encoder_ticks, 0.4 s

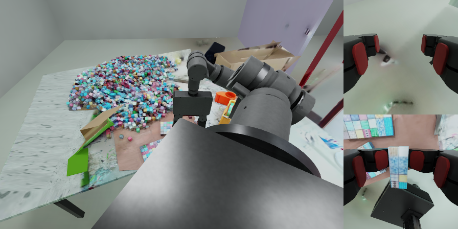R joints 111 -44 76 112 54 -115 -92, 331 -579 78, -1 0 -100, -87 -49 0, 9. L joints -82 -90 107 -97 22 45 -27, 709 426 -12, 75 2 -67, 0 -100 -3, 106. Torso joints 553. Base. Head -59 46. Camera 106 -48 816, 37 -59 -71, -85 -53 -1
3313,1545,2915,3322,2668,742,1000,9,1113,1023,3263,943,2302,2557,1737,106,553,0,0,2048,1381,2569

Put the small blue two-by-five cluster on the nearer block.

3318,1545,2915,3321,2670,740,999,0,1113,1023,3263,943,2302,2557,1737,106,553,0,0,2048,1382,2569
